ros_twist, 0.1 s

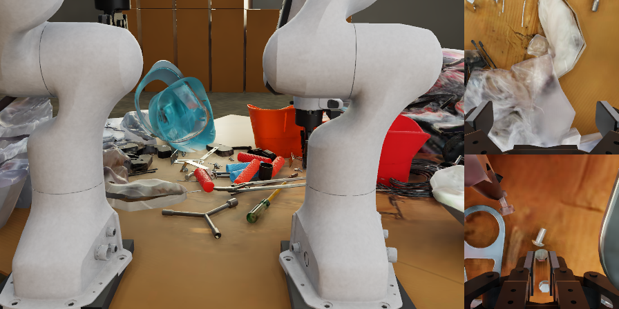R 532 -252 26, -1 0 -100, -100 5 1, 11. L 334 216 323, 2 1 -100, -100 2 -2, 85. Camera -678 -49 408, 96 1 -29, 1 -100 0

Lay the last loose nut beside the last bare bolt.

right_twist: {linear: {x: 0.000, y: 0.002, z: -0.004}, angular: {x: 0.00, y: 0.00, z: 0.00}}
right_gripper: {position: 0.000}
left_twist: {linear: {x: 0.000, y: 0.000, z: 0.000}, angular: {x: 0.00, y: 0.00, z: 0.00}}
left_gripper: {position: 0.085}
